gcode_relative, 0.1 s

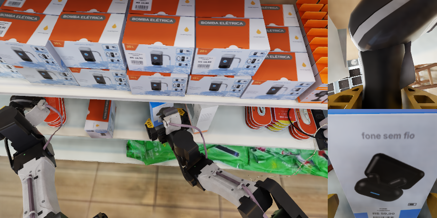R 380 60 82, 86 46 -19, 47 -88 0, 94. L 309 539 166, 53 79 -31, -20 -23 -95, 34. Camera 49 35 756, 47 3 -88, 6 -100 0

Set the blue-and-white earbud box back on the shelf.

T1 G91 G1 X-12.3 Y0.6 Z2.0 A-0.8 B0.9 C2.8 S93.9
T2 G91 G1 X1.9 Y11.3 Z-8.9 A-6.2 B-2.2 C-0.3 S0.0
